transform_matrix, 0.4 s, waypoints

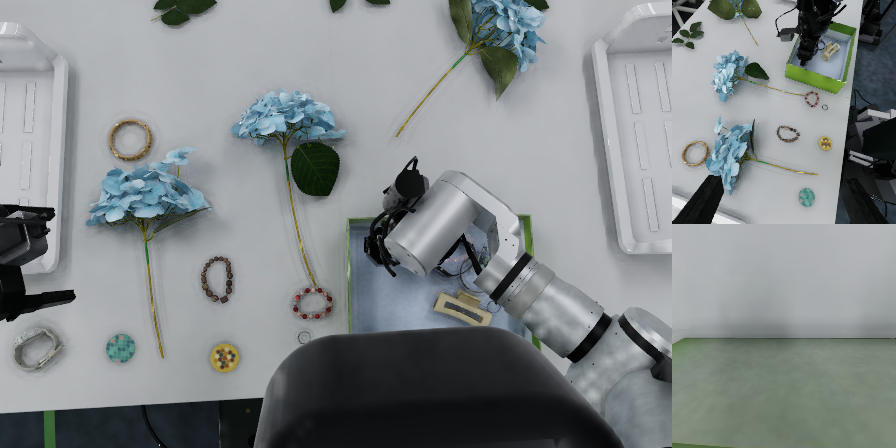R 301 -94 29, 0 9 -100, -4 -100 -9, 21. L 284 320 324, 14 -68 -72, -96 -27 7, 88. Camera 166 13 1055, 18 -1 -98, -6 -100 0
right matrix: 0.999 -0.045 -0.002 0.301 -0.045 -0.995 0.088 -0.094 -0.006 -0.087 -0.996 0.029; gripper: 0.021
left matrix: 0.246 -0.959 0.139 0.284 -0.680 -0.273 -0.681 0.320 0.691 0.073 -0.719 0.324; gripper: 0.088

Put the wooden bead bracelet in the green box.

right matrix: 0.999 -0.046 -0.004 0.301 -0.045 -0.995 0.086 -0.093 -0.008 -0.086 -0.996 0.051; gripper: 0.035
